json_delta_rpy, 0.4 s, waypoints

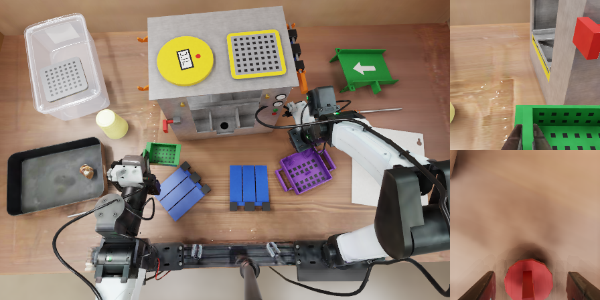R 330 -192 33, 23 10 -97, 41 -91 0, 42. L 247 234 149, 96 -9 -26, -10 -100 0, 5. Camera 64 30 783, 30 0 -96, -2 -100 -1

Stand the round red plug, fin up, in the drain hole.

{"right": {"position": {"x": -3.6, "y": -2.9, "z": -2.1}, "rotation": {"roll": -0.2, "pitch": 0.4, "yaw": 0.0}, "grip": 0.45}, "left": {"position": {"x": -0.2, "y": 0.0, "z": 1.0}, "rotation": {"roll": 0.0, "pitch": -0.2, "yaw": 0.0}, "grip": 0.00}}
